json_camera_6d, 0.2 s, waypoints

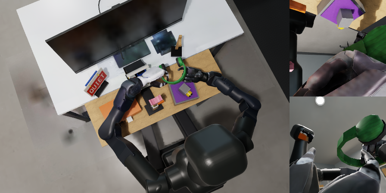R 218 -119 1232, -47 19 -86, -85 -38 38, 83, tips 18 71 174, 19 168 186, 0 92 117, -19 97 120, -36 104 117. L 117 -74 1232, 74 38 55, 45 -89 1, 6, tips -2 102 160, -2 132 172, 10 97 113, 24 100 112, 41 104 109. Camera 1456, 0 -20 -98
{"right": {"position": [0.218, -0.119, 1.232], "rotation": [0.252, -0.906, -0.340, -0.846, -0.377, 0.378], "gripper": 0.083, "thumb": [0.018, 0.071, 0.174], "index": [0.019, 0.168, 0.186], "middle": [0.000, 0.092, 0.117], "ring": [-0.019, 0.097, 0.120], "little": [-0.036, 0.104, 0.117]}, "left": {"position": [0.117, -0.074, 1.232], "rotation": [-0.498, -0.238, 0.834, 0.450, -0.893, 0.014], "gripper": 0.006, "thumb": [-0.002, 0.102, 0.160], "index": [-0.002, 0.132, 0.172], "middle": [0.010, 0.097, 0.113], "ring": [0.024, 0.100, 0.112], "little": [0.041, 0.104, 0.109]}}

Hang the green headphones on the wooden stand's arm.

{"right": {"position": [0.218, -0.119, 1.232], "rotation": [0.252, -0.906, -0.341, -0.846, -0.377, 0.377], "gripper": 0.089, "thumb": [0.018, 0.071, 0.174], "index": [0.019, 0.167, 0.186], "middle": [0.000, 0.092, 0.117], "ring": [-0.019, 0.097, 0.120], "little": [-0.036, 0.104, 0.117]}, "left": {"position": [0.124, -0.077, 1.232], "rotation": [-0.474, -0.248, 0.845, 0.453, -0.892, -0.008], "gripper": 0.000, "thumb": [-0.002, 0.101, 0.161], "index": [-0.002, 0.133, 0.172], "middle": [0.010, 0.097, 0.113], "ring": [0.024, 0.100, 0.112], "little": [0.041, 0.104, 0.109]}}
